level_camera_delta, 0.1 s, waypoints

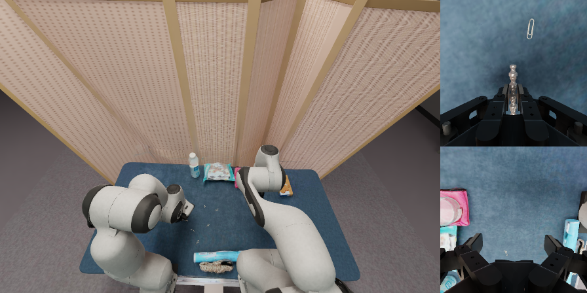R 204 847 457, 1 100 1, 2 1 -100, 85. L -218 1134 419, 0 100 -6, -44 -6 -90, 11. Camera 1171, 1 74 67, 100 -2 0

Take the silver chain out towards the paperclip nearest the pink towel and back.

L492512494500500498489
